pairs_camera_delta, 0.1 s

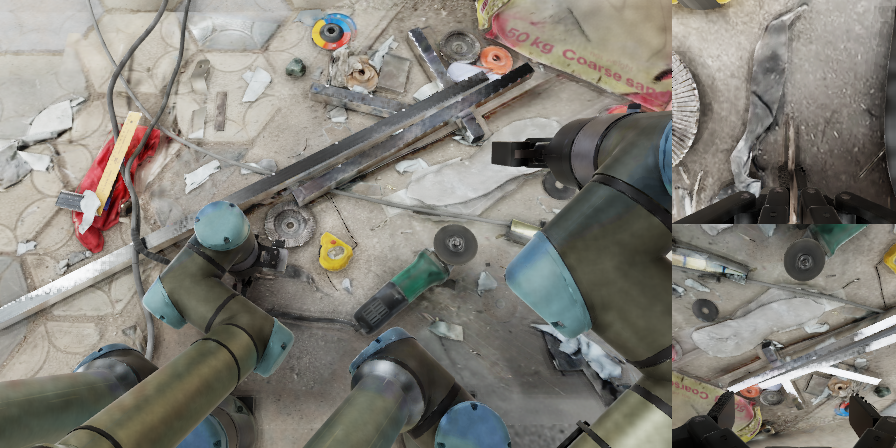R 265 -97 613, 1 -18 98, -100 2 2, 88. L -177 104 979, -2 33 94, -15 93 -33, 6. Camera 974, 1 -33 -94

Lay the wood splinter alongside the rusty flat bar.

L: position x=+1 y=-17 z=-42 rotation rx=+0.2 ry=+0.1 rz=-0.2 grip=-6
